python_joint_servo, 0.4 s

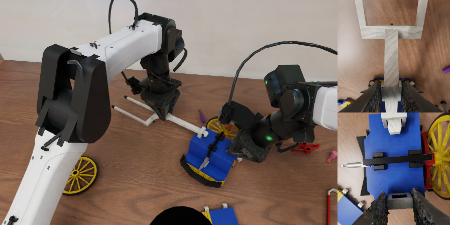R joints 9 89 59 -43 -21 -48, 313 -143 119, 23 38 -90, 86 -51 0, 26. L joints -22 140 135 -85 11 -83, 419 39 109, -9 -16 -98, 86 -50 0, 20. Camera -25 2 567, 70 4 -71, 9 -100 3
right.servo_j([0.157, 1.548, 1.027, -0.743, -0.366, -0.836])
right.gripper.move(0.026)
left.servo_j([-0.379, 2.451, 2.350, -1.486, 0.190, -1.451])
left.gripper.move(0.020)

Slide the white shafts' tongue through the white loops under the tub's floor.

right.servo_j([0.172, 1.544, 1.023, -0.748, -0.370, -0.848])
right.gripper.move(0.020)
left.servo_j([-0.391, 2.363, 2.228, -1.431, 0.133, -1.493])
left.gripper.move(0.017)
